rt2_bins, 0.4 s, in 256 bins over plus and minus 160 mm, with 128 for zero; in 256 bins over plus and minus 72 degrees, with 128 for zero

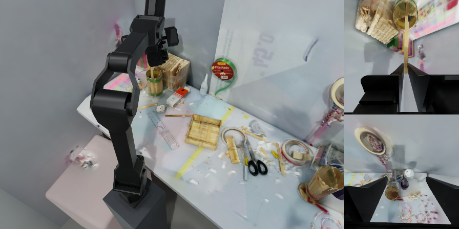R 359 -250 286, 77 -1 -64, 0 -100 2, 86. L 389 512 244, 51 59 -63, -79 61 -7, 7. Camera -124 3 699, 50 39 -77, 62 -79 0

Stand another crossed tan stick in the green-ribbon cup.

0 128 128 128 128 128 128 0 140 127 128 139 126 124 255
